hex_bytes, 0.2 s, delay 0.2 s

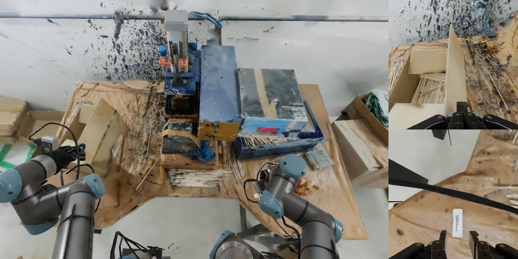R 304 930 231, 0 100 0, -30 0 95, 36. L -442 753 357, 14 70 70, 98 0 -20, 1. Camera 996, 0 87 50, 100 0 0

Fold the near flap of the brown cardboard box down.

80080080080080080095E7467CA8A8800800800FED
